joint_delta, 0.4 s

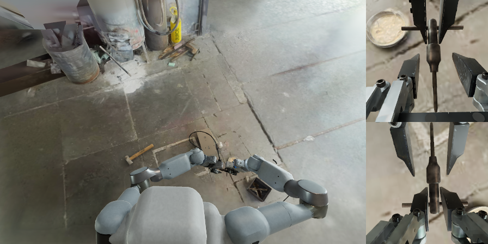R joints -5 21 -78 86 27 0 -34, 334 -318 129, 6 41 -91, 99 -14 0, 16. L joints 28 -90 42 -60 -1 24 42, 336 -289 131, -10 -64 -76, -99 15 0, 39. Camera 51 -34 1462, 44 2 -90, 2 -100 -1

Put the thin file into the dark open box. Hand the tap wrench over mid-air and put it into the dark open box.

R500500500500500500500486 L497521496469497513507502
